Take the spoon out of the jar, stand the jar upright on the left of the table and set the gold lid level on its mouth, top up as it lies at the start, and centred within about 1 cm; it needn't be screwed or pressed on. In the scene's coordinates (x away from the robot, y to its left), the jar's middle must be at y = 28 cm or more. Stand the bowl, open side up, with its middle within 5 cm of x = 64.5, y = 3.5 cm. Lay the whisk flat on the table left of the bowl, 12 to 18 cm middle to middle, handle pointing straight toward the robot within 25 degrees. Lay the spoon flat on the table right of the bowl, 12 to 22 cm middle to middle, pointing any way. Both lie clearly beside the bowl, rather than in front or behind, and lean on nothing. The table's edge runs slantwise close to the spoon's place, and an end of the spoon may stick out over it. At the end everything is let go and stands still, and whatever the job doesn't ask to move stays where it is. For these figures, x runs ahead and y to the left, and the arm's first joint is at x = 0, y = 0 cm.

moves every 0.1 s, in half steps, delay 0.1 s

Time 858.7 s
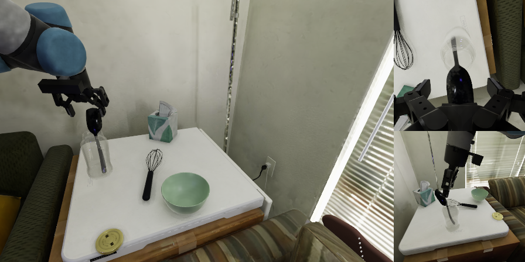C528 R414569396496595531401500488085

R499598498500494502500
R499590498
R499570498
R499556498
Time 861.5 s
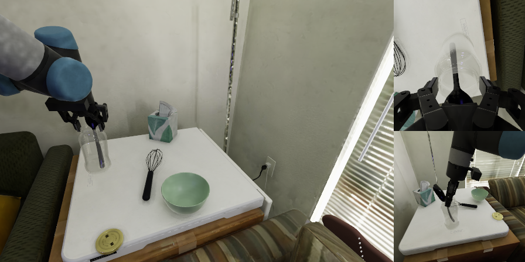C528 R414579396494595530401499484061

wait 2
R488504522
R475504543
R453506579
R435506609
R432512615
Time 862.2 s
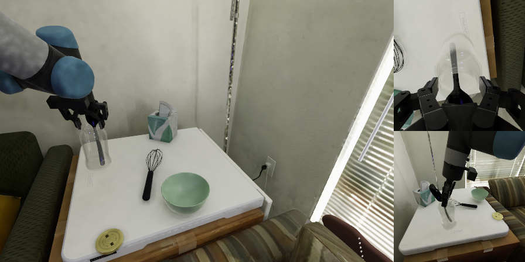C528 R412579401495595530401499485061

R433516609
R446526583
R460534558
R475536535
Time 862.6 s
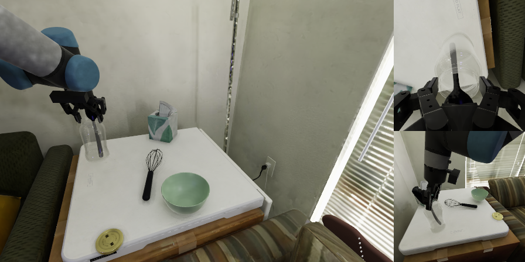C528 R405580414494595531401499485061

R483536518
R489530510
R493526504
R495518503
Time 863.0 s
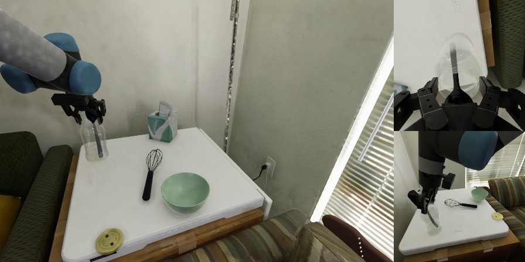C528 R402583417494595530401499485061

R496514501
R496510501499500498524
R496508499498500500524
R496508499498500500524
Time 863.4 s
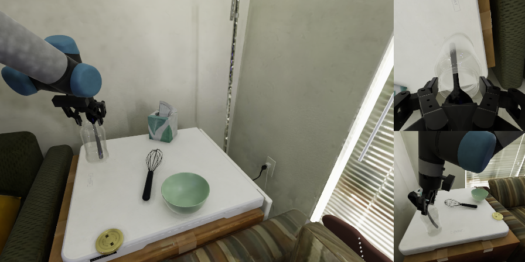C528 R402585417495595530401499485061

R496506499500500500524
R498504500500500500524
R498504500500500500512
R499504498
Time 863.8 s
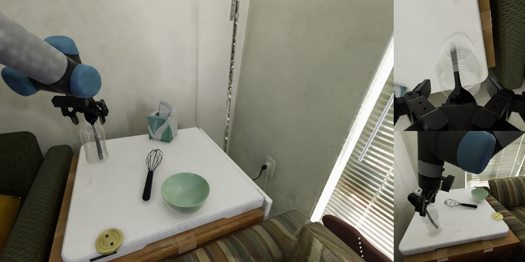C528 R402585417495595530401500485085

R499504498
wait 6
R508484477
R514470454
R549464420494500499495
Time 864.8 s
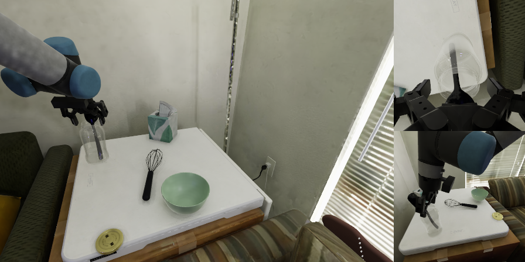C528 R402586416495595530401499485085

R581462393490502498495
R626484388484504498487
R658508392478506496487
R680536408474506497481
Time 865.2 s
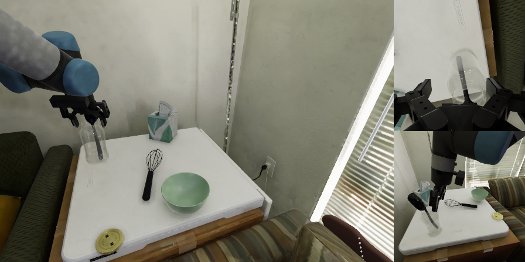C528 R410583405496596526401499486081

R695556422472506497484
R703570432472508497479
R706580439470508496484
R700592444472508497480
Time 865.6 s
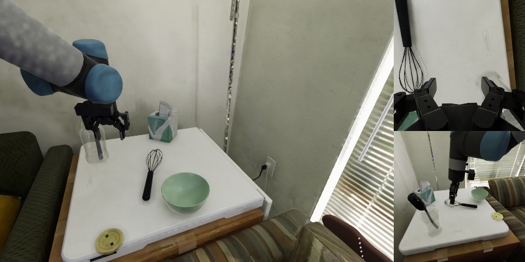C528 R432589395497599515401499488066

R695600449472506497485
R659600458478506496486
R628598467482504497491
R586580479488502497494
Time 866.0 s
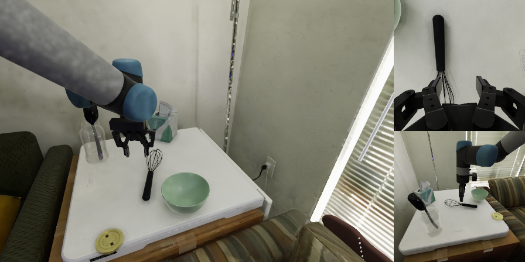C528 R455601389499600504400499491050

R553564487492502498500
R531540493
R517524498
R510510501
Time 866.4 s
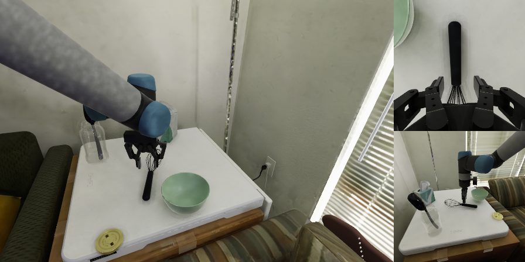C528 R462609387499600499400499492046

R508504502
R508500502
R508498502
R506498501
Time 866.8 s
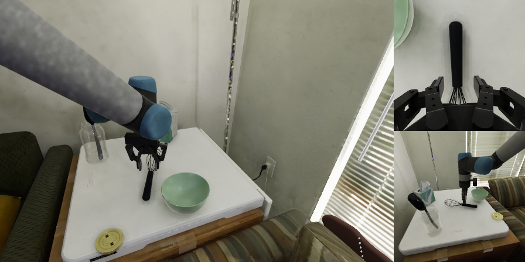C528 R463610387500600499400499492046

R506498501
hold
hold
hold
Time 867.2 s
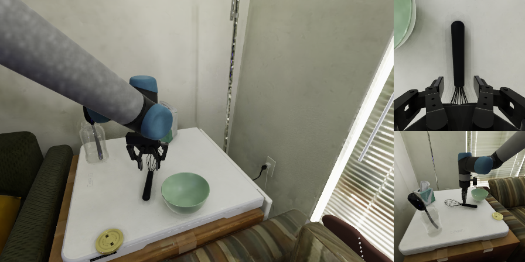C528 R463610387500600499400500493046

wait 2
R496518499
R496538499
R496552499
R496560499
R494556499
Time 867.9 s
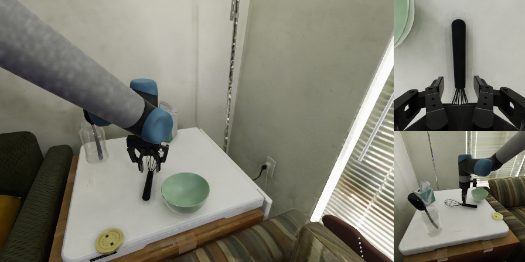C528 R464613387500600499400500493046

R494550499
R494540499
R494532499
R494526499
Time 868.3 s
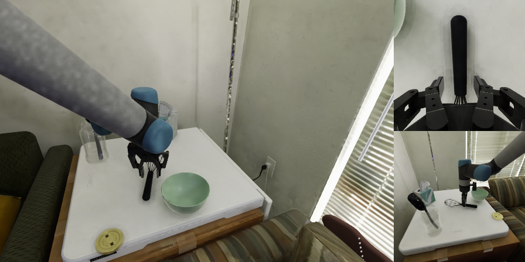C528 R464619387500600499400500493046

R494520499
R494514499500498500481
R494510499500500500481
R494506499500500500481
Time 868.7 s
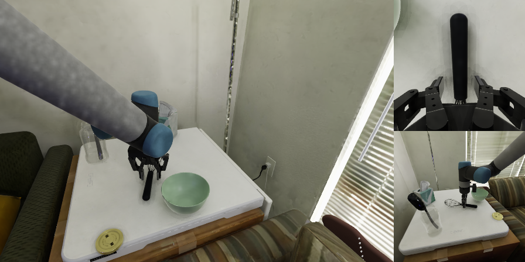C528 R464621387500600500400500493046

R494504499
R494502499500500502461
R494498499500498502473
R496498499500498502473
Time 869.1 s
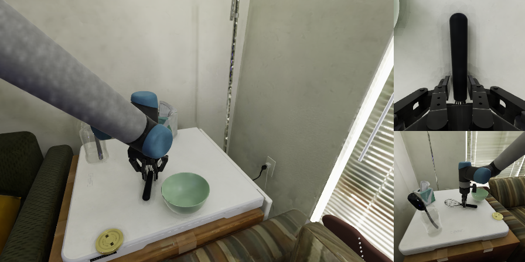C528 R463622387500600500400500493027

R496498499500498500473
R498482500500500500480
R498468500500500500485
R498460500500500500485
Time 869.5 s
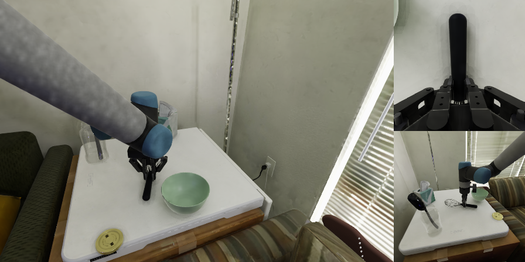C528 R463621387500600499400500492015

R500452500500500500485
R500456502
R500462502
R501470502
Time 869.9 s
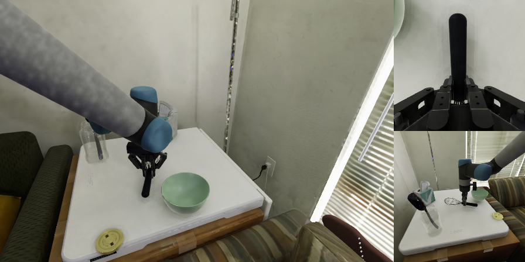C528 R463617386500600499400499492015

R501478502
R501484502
R503486503
R503488503
